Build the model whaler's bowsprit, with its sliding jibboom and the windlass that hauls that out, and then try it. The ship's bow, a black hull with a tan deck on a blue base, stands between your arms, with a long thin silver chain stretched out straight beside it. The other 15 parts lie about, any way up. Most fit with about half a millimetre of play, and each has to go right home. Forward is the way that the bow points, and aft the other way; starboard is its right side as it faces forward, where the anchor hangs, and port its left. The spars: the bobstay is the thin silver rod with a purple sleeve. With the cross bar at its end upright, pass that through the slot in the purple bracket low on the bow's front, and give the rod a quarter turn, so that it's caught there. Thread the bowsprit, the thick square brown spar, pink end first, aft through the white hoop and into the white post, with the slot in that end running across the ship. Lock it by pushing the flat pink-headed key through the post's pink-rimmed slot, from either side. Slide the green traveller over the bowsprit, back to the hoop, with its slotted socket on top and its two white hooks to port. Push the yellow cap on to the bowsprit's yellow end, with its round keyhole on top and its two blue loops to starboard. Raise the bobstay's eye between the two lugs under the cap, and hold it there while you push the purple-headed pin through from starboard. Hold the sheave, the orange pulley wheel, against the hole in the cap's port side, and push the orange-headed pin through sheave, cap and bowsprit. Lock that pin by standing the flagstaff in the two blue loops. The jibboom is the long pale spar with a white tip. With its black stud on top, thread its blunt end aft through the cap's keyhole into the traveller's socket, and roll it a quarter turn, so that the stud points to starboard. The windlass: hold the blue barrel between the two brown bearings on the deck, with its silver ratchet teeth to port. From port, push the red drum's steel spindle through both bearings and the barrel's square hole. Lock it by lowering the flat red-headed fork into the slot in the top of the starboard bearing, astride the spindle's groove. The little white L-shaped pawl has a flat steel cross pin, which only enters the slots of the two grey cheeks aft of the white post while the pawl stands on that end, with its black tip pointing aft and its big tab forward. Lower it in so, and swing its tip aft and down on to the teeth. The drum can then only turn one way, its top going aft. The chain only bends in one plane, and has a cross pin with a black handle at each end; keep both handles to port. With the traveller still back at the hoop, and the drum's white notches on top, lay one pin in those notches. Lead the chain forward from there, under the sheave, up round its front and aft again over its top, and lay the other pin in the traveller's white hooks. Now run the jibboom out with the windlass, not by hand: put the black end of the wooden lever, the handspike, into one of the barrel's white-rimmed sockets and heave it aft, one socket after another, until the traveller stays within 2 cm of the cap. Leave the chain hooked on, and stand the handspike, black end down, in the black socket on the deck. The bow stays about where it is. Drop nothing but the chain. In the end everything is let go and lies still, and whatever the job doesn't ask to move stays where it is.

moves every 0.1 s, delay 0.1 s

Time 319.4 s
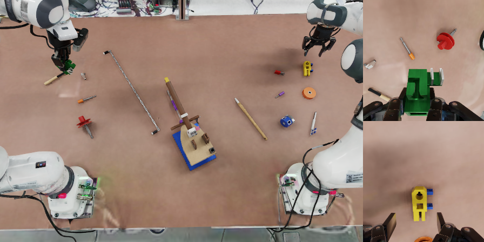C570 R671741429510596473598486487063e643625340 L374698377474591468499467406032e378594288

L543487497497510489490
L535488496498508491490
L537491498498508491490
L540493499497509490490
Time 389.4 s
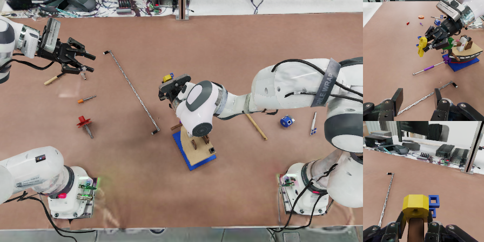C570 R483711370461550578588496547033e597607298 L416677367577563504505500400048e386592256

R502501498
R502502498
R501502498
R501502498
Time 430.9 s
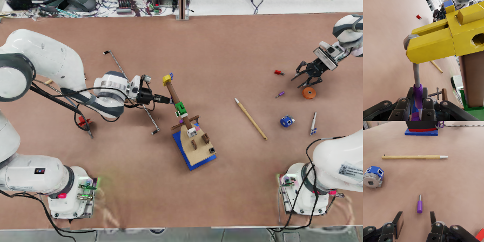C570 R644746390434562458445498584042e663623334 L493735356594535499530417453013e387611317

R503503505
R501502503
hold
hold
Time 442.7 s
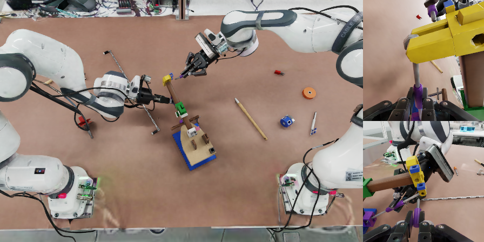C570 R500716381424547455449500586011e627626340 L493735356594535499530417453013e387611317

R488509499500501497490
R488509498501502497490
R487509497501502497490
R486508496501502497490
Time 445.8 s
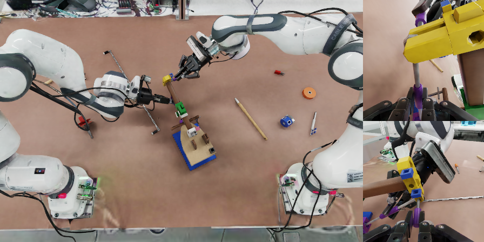C570 R493718378427551455449501586011e622628340 L493735356594535499530419450013e387611317

R496500498
R496499499
R497499499 L499498500
R497499499 L500498500
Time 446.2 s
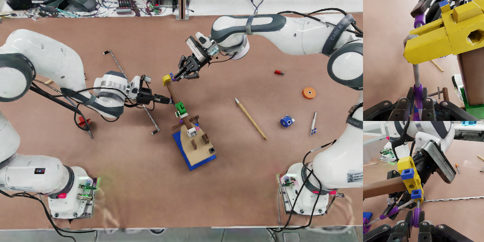C570 R492719378427551455449501586011e622628340 L493735356593535499530419449013e387611317

R497499499
R498500499
hold
hold
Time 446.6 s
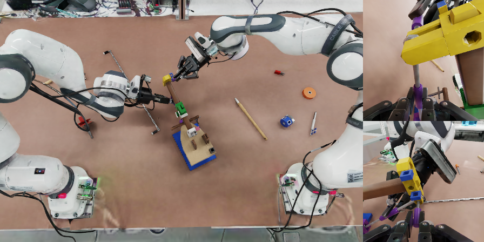C570 R492718378427551455448501586011e622628340 L493734356593536499530420448013e387610317

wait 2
R500500500
R499500499
R498500498
R497499498499501500490
R496499497
R495499496499502499490
R495499496
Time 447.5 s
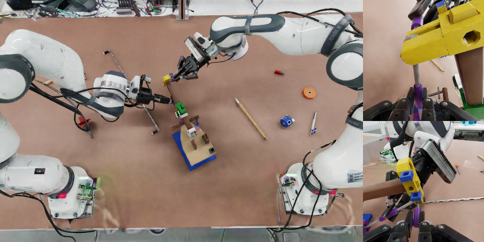C570 R491718378427551455449502586011e621628340 L493734356593536499531420449013e387610316

R495499495
R496498496
R498498497
R499498497
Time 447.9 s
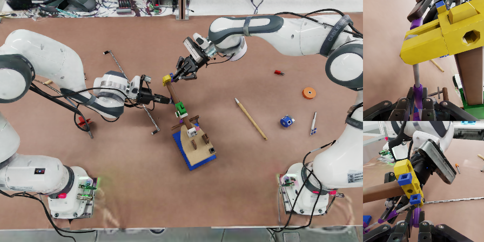C570 R490719377427552455449503586011e621628340 L493734356593536499531420449013e387610316

R499498498
R499498498
R499498498
R500498498
R500498498
R501498498
R501499498
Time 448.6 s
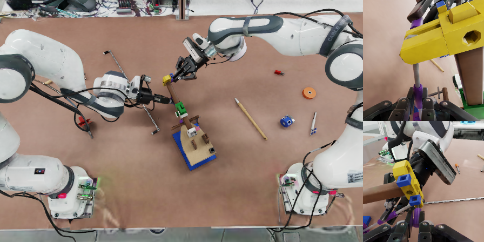C570 R490718377427552456450503586011e620628340 L493734356593536499531420449013e387610316

R501498498
R501498498
R502498499
R502498499
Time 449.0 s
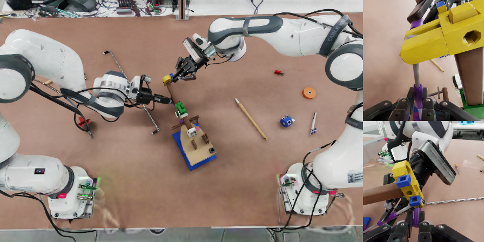C570 R489719377426551456450503587011e620628340 L493734356593536499531420449013e387610316

R502498499
R502499499
R500499498
R497499497500499502490
R495500496501499503490
R492500495501499504490
R493500496501499504490
R494500497500499503490
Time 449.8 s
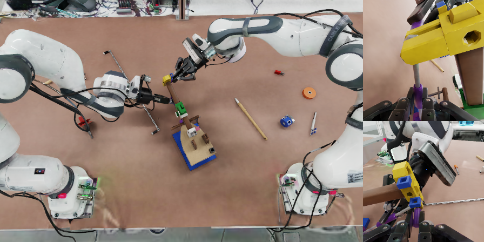C570 R489718376426551457451502587011e620628340 L493734356593536499531420449013e387610316

R495500497
R495500497
R495500497
R496500497
R496500497
R496500497
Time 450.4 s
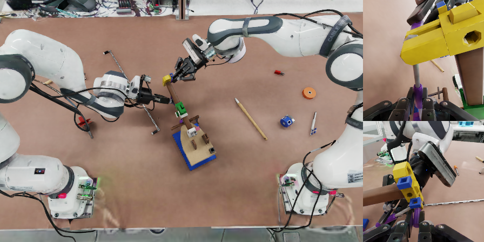C570 R488718376425550457451501587011e620628340 L493734356593536499531420449013e387610316

R496500497
R496500498
R497500498
hold
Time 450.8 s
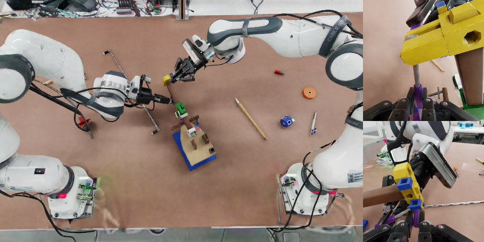C570 R488719375425549457451501587011e621628340 L493734356593536499531420449013e387610316

hold
hold
hold
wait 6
R499500499500499500514 L500500501500500500514
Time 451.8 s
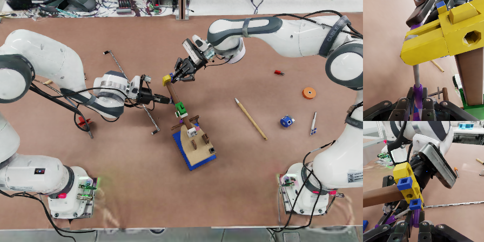C570 R488719375424549456450501587011e621629340 L493734356593536499531420449013e387610316

R499500499500499500512 L500500501500500500511
R499500499500499500512 L500500501500500500511
R500501504
R503504508 L499501499
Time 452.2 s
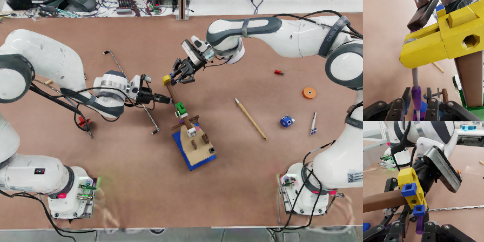C570 R486717373425547454449501586023e621629340 L493734357593536499531420449024e387610316

R504504508 L499502498
R504504508 L499502498
R504504508 L499502498
R503504506 L499502498
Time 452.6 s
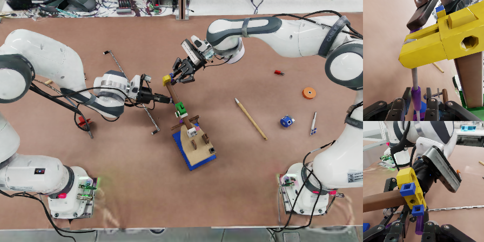C570 R487718374425548455449501586023e621629340 L493734357593536499531420449024e387610316

R502503504 L499502498
R500502502 L499502498
L499502498
L499501498
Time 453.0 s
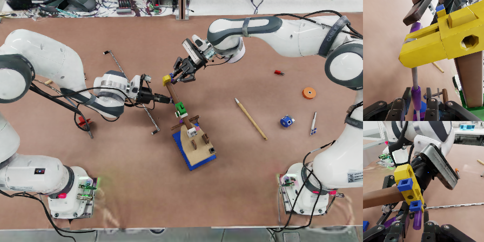C570 R487718375425548455450501586023e621629341 L493734357593536499531420449024e387610316

hold
hold
hold
hold
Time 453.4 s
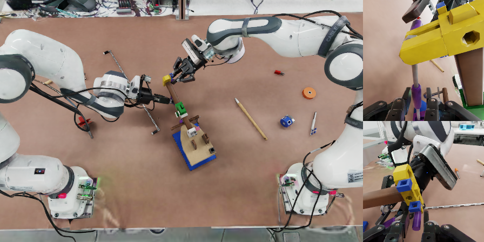C570 R487718375425548456450501586023e620629340 L493734356593536499531420449024e387610316

hold
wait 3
R506499502 L495498501
R510498505 L490496501
R515497507 L486494501
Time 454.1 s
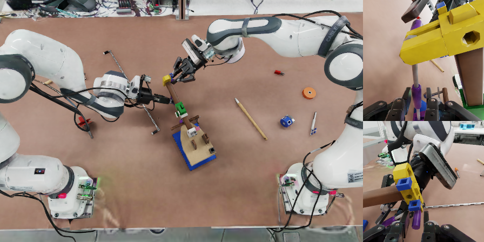C570 R487719376425549456450501587023e621629341 L492734356593536499531420449024e387610316

R519495507 L482492501
R521493507 L481488500
R523492505 L480486499
R533493506499500496500 L474484499500501500500
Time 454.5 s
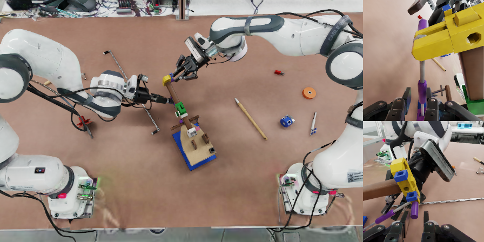C570 R491719379424549457451501587023e622629341 L489735357593537499532420449024e385609315

R542493507500501491500 L468484499501502503500
R550493507499503487500 L463483500502503504500
R556495501499504484500 L459484500504503506500
R560499493498505482500 L457486499504503507500
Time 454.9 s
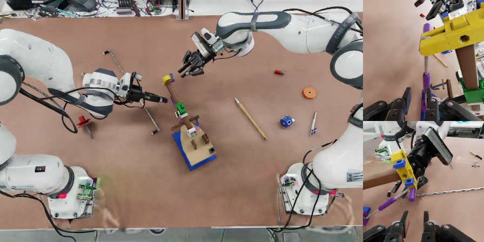C570 R499719385426553459453503588023e625627340 L480733358591541498534422447024e383606311

R562503488498505481500 L456488498505504508500
R563506485498505480540 L454491498505504509523
R564507485498506480540 L452493499505504509523
R563507485498506480540 L452495500505504510521
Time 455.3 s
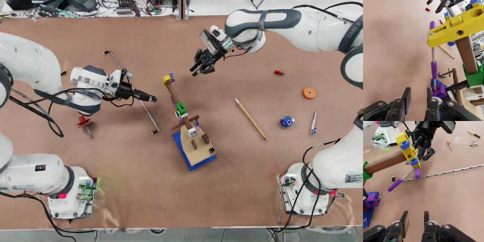C570 R513720387433565463459510591030e627619334 L467732358587550496539428442031e382601304

R563507485498507480540 L451497501505504510509
R563506486498507480535 L452498501506504510500
R563506486498507481522 L452499501506504511500
R563505486498507481509 L452499501506504511500
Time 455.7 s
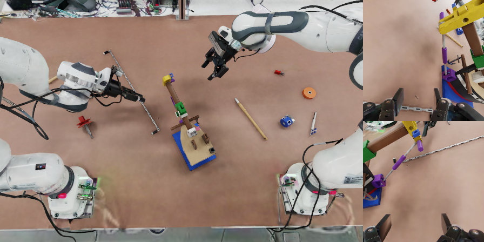C570 R528724388444576467467516593080e628612328 L452733359581559495543436436047e380598298

R562505486497507481500 L452499502506504511500
R562505486497507481500 L452499502506503511500
R561505487498507481500 L452499502506503511500
R560505487498507481500 L451500502506504512500
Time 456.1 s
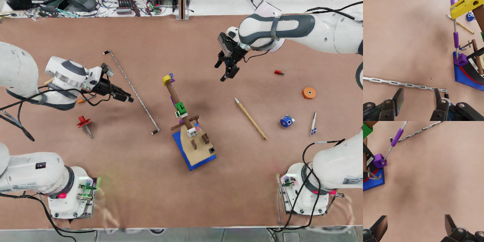C570 R544727389456585470476521595085e629608323 L438735360573568495547445431047e379596293

R559505486498508482500 L452499502506504512500
R558505486498508482500 L452499502506504511500
R558504486498508482500 L452499502506503511500
R558504486498508481500 L452500501506503511500
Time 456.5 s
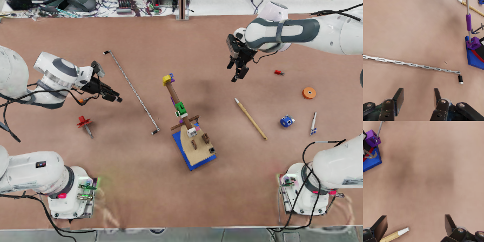C570 R559730390469591472487525596085e630605319 L423736361564576496549454426047e378595290

R558503486498508481500 L452500501506504511500
R557503485498508482500 L452500501506504511500
R556503485498507482500 L452500502506505511500
R557503485498507482500 L452501502507505511500
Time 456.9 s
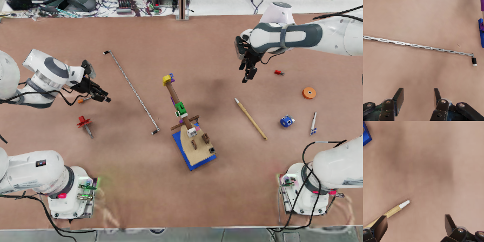C570 R576733390486596474499526597085e631604317 L407738362553584497551465421047e377594287

R557503485498508482500 L452501502507505511500
R556503485498508482500 L453501501507505511500
R556503485498508482500 L452501501507506511500
R556502485498508482500 L452501501507506511500
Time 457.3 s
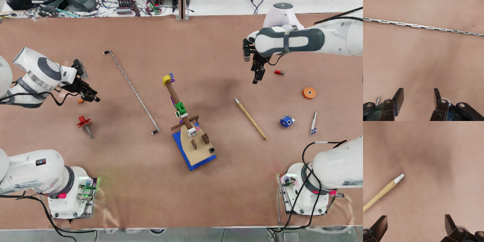C570 R590736391499597475508525596085e631603317 L394739363544590500552474418047e376593285

R555502485498508483500 L452501501507506511500
R554503485498508483500 L452501501507506511500
R554503486498508483500 L452501501507507511500
R553504486498508483500 L452501500507507511500
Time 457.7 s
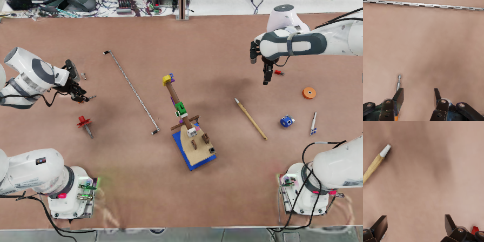C570 R605738391514596475519523596085e632604317 L380741364533594503551485415047e374593284

R553506486498508483500 L453500500507507510500
R552507487498508483500 L455500500506506510500
R551509487497508483500 L457501500506506510500
R551510488497509483500 L470500499504505507500
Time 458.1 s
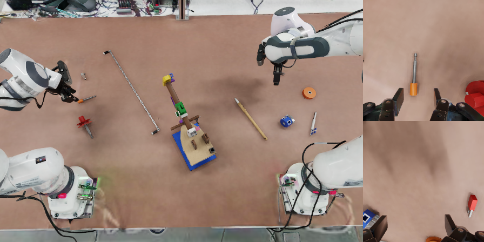C570 R621739392529592474528518594085e632604318 L366742365523597508548496412047e373593284

R551510489497509483500 L483499498503504504500
R550510491497508483500 L493499497501503502500
R550509493497508483500 L496499497501503501500
R549508494497508483500 L497499497
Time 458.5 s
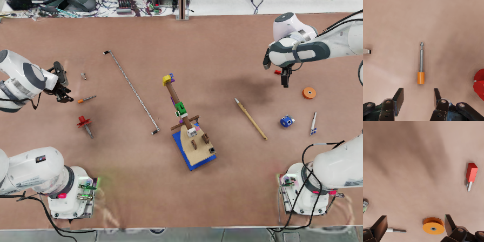C570 R636742391542586471537512592085e633606321 L361742365519598509547499412046e372593284

R545507495498508484500 L497499497
R535505495498507487500 L497498497
R529504495498506489500 L497498498
R525502495498505490500 L498498499
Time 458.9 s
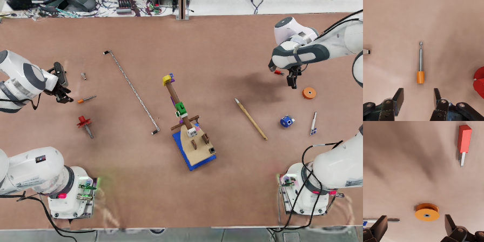C570 R648745391552580469544507590085e633609325 L361743365519598509545500411046e372593284

R523501494498505491500 L499498499
R520500494498504492500
R518500494497504493500
R516500494497504494500
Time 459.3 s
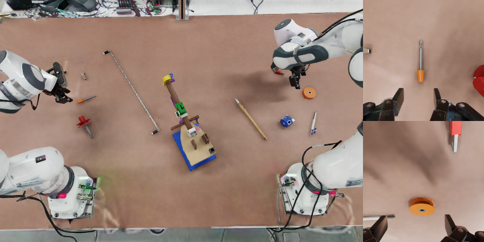C570 R655746391557576467547503588085e633611328 L360742364518598510545501410046e372593283

R514500494498504494500
R514500494498503494500
R514500493498503494500
R512499493498503495500
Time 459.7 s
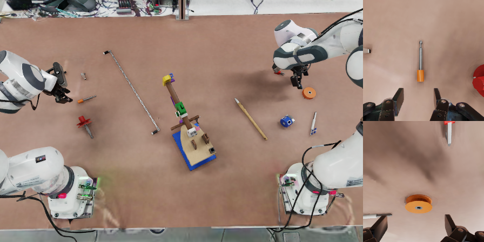C570 R657746392559574466548502588085e633613329 L360742364518598510545501410046e372593283

R509499493498503496500
R507498493498503497500
R506498493498502497500
R505498493498502497500
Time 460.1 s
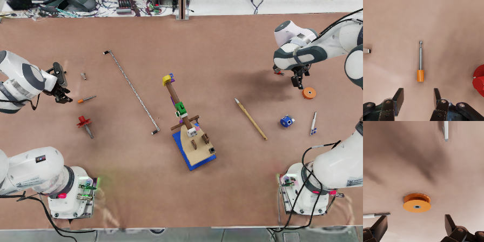C570 R659747392560573466549501587085e633613330 L360742364518598510544501410046e372593283

R505498493498502498500
R504498494
R503499496
R501500498
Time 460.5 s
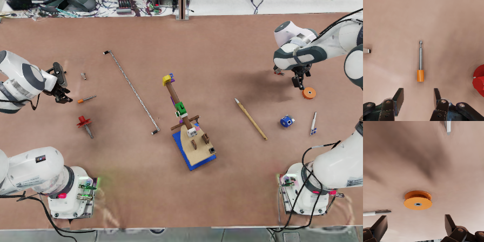C570 R660746391561571464550501587085e633613330 L360742364518598510544501410046e372593283

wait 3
R508511493
R515519489
R519525486
R519527485
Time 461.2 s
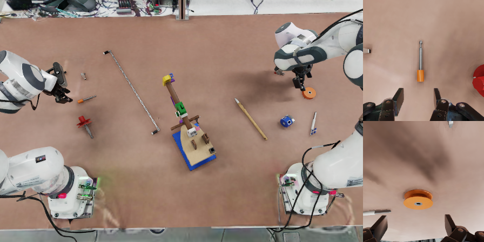C570 R663749389561570463551501586085e633615331 L360742364518598510544501410046e372593283

R517525486
R514520487
R509513491
R507510492
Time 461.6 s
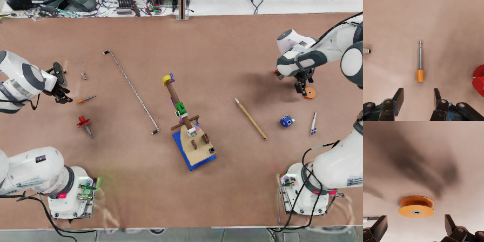C570 R667755386561569462551502586085e634617333 L360742364518598510544500410046e372593283

R506508493502498502500
R507509492502498502500
R506508492
R506509492
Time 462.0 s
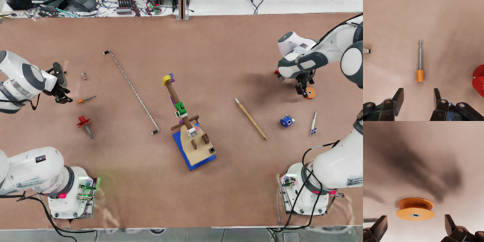C570 R669756385562569462551501586085e634617334 L360742364518598510544500410046e372593283

R506509492
R505509492
R505509492
R504507493
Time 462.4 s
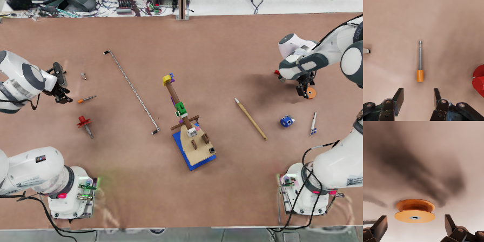C570 R670758385562569462551501586085e635618334 L360742364518598510544500410046e372593283

R503506494
R502504495
R501504496
R501504496
R501503496
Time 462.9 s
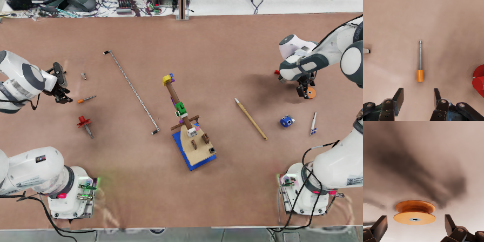C570 R671759384562569463551501586085e635618334 L360742364518598510544500410046e372593283

R501502495
R500500495
R499498497
R498496499
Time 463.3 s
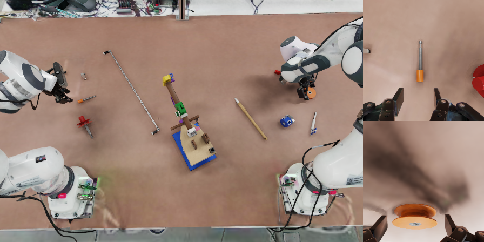C570 R672761383561571464550501587085e636618334 L360742364518598510544500410046e372593283

R497495500
R497495500
R499496499
R500498499
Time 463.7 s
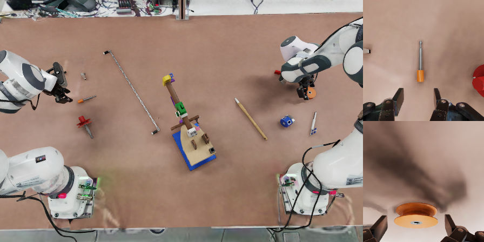C570 R671760383561571465550501587085e636617334 L360742364518598510544500410046e372593283

hold
hold
hold
hold
R500501500500500499460
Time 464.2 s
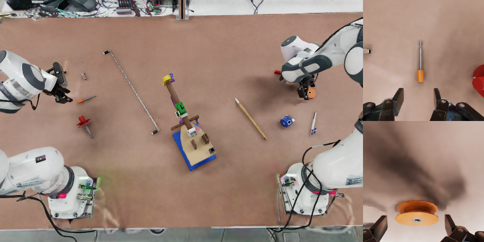C570 R671759383560571464550501587085e636616333 L360742364518598510544500410046e372593283

R500501500500500499460
R500501500499500499460
R500501500499500500460
R500501500499500500460
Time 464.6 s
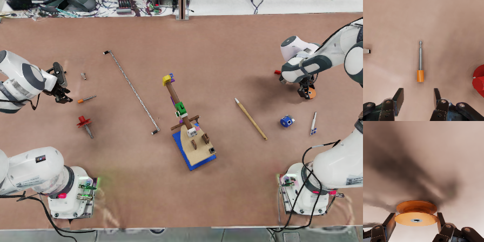C570 R671759383561571465550501587063e636616333 L360742364518598510544500410046e372593283

R500501500499500500460
R500501500499500500460
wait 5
R500501502
R500501502
R500501502
R500501502
R500501502
hold
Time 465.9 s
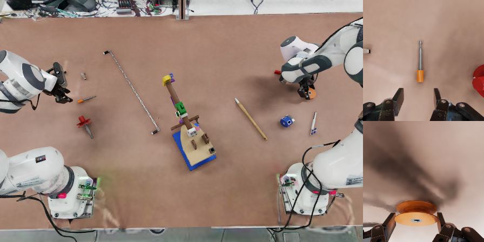C570 R671759383561571464550501587063e636617333 L360742364519598509544500410046e372593283

hold
hold
hold
hold
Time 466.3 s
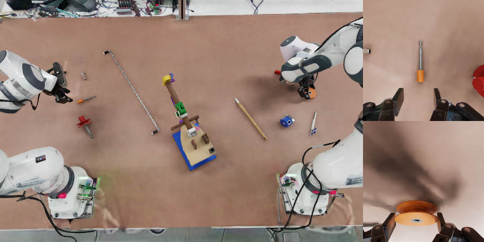C570 R671759383561571464550501587063e636617333 L360742364519598509545500410046e372593283

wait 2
R499482499500499500490
R499463499499497500490
R495442492496489500490
R490423483494483500490
R485413472493478500490
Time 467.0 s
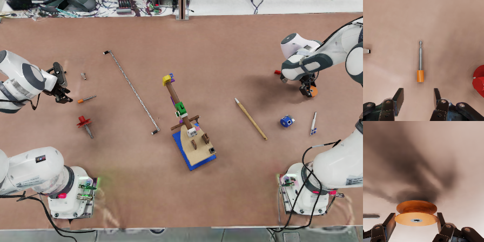C570 R671751385563569465543506590063e636612329 L360742364519598509545500410046e372593283

R489430470496482499490
R490431464496480499490
R492432461495478498490
R491426458493476497490
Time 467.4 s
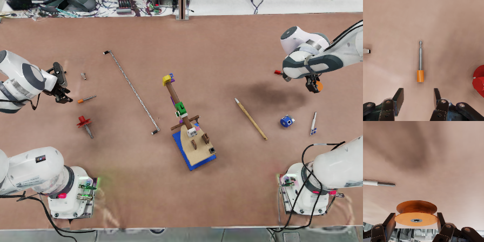C570 R665732379568568472525513596063e634601312 L360742364519598509545500410046e372593283

R489420456493474497490
R494438465496481497490
R495438465497480497490
R494437463495479496490
